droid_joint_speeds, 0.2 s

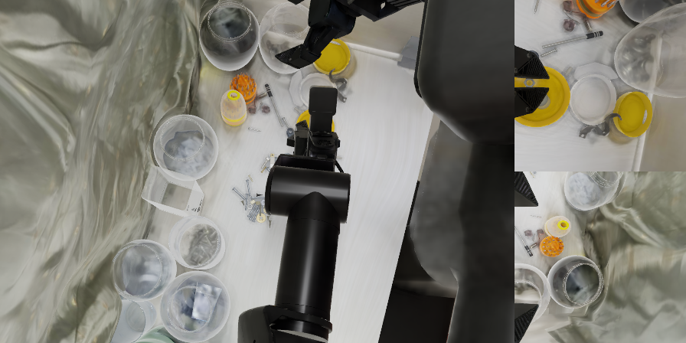R joints 38 -9 -3 -158 -1 79 8, 267 -240 268, 56 5 -83, 14 -99 3, 103. L joints -23 15 -89 -87 27 39 11, 170 -160 50, 15 -53 -83, -97 -26 -1, 10. Camera 183 169 1049, 6 -20 -98, -96 -29 0

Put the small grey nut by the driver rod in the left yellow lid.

[0.00, 0.00, 0.00, 0.00, 0.00, 0.00, 0.00, 0.00, 0.05, -0.16, -0.01, 0.22, -0.01, -0.02, 0.00, 1.00]
